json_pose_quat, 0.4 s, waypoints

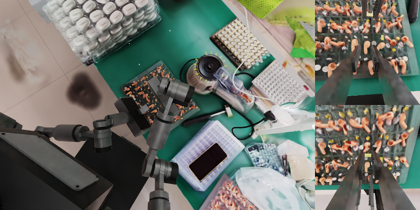R 502 -117 65, 5 0 -100, -43 -90 -2, 13. L 446 -84 51, 49 -26 -83, -41 -91 5, 18. Base. Camera 326 -194 903, 19 12 -98, 53 -85 0
{"right": {"position": [0.502, -0.117, 0.065], "rotation": [0.003, -0.975, 0.220, -0.023], "gripper": 0.013}, "left": {"position": [0.446, -0.084, 0.051], "rotation": [0.082, 0.937, -0.193, 0.279], "gripper": 0.018}, "base": [0.000, 0.000, 0.000]}

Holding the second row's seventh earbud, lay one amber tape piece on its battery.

{"right": {"position": [0.499, -0.114, 0.060], "rotation": [0.000, -0.977, 0.214, -0.022], "gripper": 0.010}, "left": {"position": [0.446, -0.084, 0.050], "rotation": [0.083, 0.937, -0.193, 0.279]}, "base": [0.000, 0.000, -0.001]}
